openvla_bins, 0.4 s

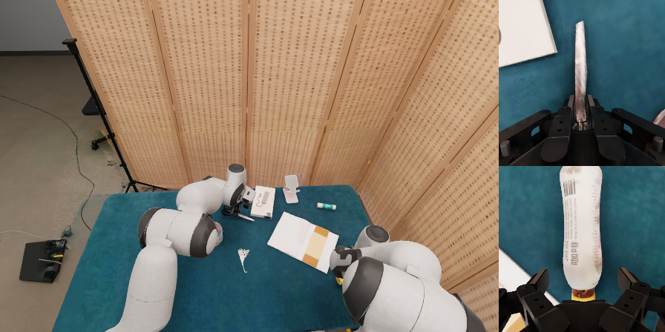R 443 431 1056, 11 66 74, 30 69 -66, 85. L -63 239 1310, -3 70 71, -38 65 -66, 14. Camera 1141, 2 -70 -72

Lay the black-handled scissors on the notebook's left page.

128 128 128 128 128 128 253 128 112 112 128 128 128 0
